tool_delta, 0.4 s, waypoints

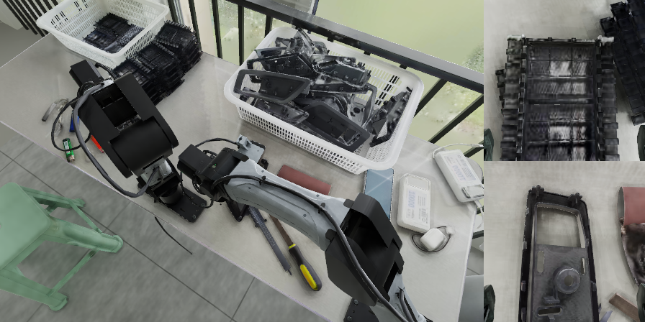R 7 626 284, 28 83 49, 89 -3 -46, 98. L -378 633 495, -30 83 46, 78 -7 63, 98. Camera 695, -1 88 47, 100 1 0

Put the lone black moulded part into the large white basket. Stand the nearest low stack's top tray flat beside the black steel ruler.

R484492527501502501500 L486498519501492499500
